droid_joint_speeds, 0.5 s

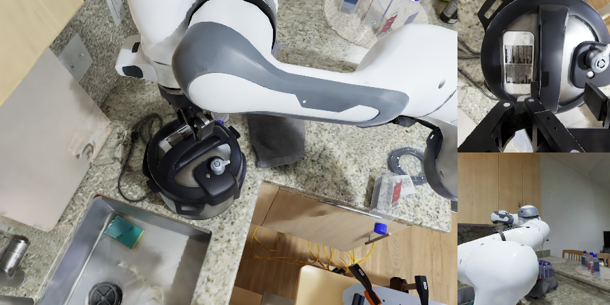R joints 20 72 96 -72 -73 79 -49, 641 -291 502, 0 0 -100, -81 58 0, 52. Camera 485 -5 1014, 11 -44 -89, -96 -27 1

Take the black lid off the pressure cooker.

[-0.05, 0.14, -0.04, -0.13, -0.10, 0.11, 0.04, 0.40]
